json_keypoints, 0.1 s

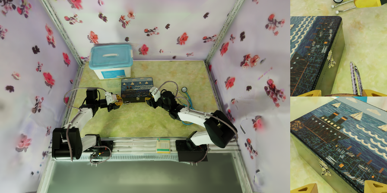R 293 -30 151, 60 71 -36, 77 -64 2, 34. L 258 152 156, 32 -89 -32, -95 -29 -14, 29. Camera -165 -3 950, 50 -1 -87, -1 -100 0
{"right": {"points": [220.6, -114.6, 195.0, 272.7, -12.3, 150.9, 313.7, -46.8, 151.9]}, "left": {"points": [219.4, 259.3, 194.6, 234.6, 145.2, 152.7, 281.2, 159.4, 159.8]}}

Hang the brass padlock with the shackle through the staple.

{"right": {"points": [229.9, -123.6, 203.0, 246.3, -10.6, 157.2, 296.8, -31.1, 157.2]}, "left": {"points": [238.8, 235.3, 186.3, 247.8, 117.6, 157.4, 285.9, 125.9, 162.0]}}
